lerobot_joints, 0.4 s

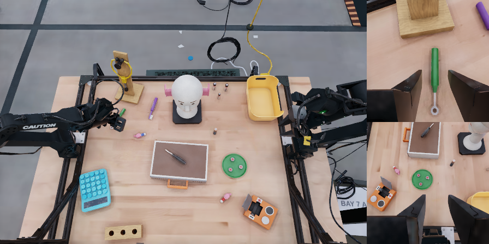R joints 3 43 73 -87 1 3, -4 -321 290, 0 54 -84, 100 -1 -1, 30. L joints 29 56 17 -20 -21 -30, 158 299 55, 54 -25 -80, -43 -90 -1, 33. Camera -308 -17 1031, 40 2 -91, 1 -100 -1
{"right_j1.pos": 2.6, "right_j2.pos": 43.4, "right_j3.pos": 72.9, "right_j4.pos": -87.2, "right_j5.pos": 1.2, "right_j6.pos": 3.1, "right_grip.pos": 37, "left_j1.pos": 29.3, "left_j2.pos": 55.8, "left_j3.pos": 16.6, "left_j4.pos": -19.8, "left_j5.pos": -20.9, "left_j6.pos": -29.9, "left_grip.pos": 41}

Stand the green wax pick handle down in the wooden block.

{"right_j1.pos": 2.6, "right_j2.pos": 43.4, "right_j3.pos": 72.9, "right_j4.pos": -87.2, "right_j5.pos": 1.2, "right_j6.pos": 3.1, "right_grip.pos": 37, "left_j1.pos": 29.0, "left_j2.pos": 54.8, "left_j3.pos": 15.3, "left_j4.pos": -20.4, "left_j5.pos": -19.5, "left_j6.pos": -30.1, "left_grip.pos": 43}
